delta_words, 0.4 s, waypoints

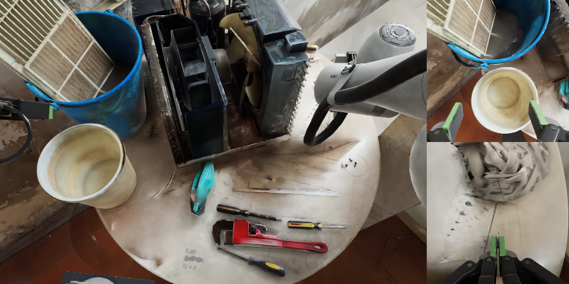R 334 794 448, 0 100 7, 100 0 -2, 6. L -363 459 279, 3 89 45, 100 1 -10, 90. Camera 837, -4 91 41, 100 5 0

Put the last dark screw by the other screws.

R right 6 up 16 near 89 tipaway 0 close 6 L open 1
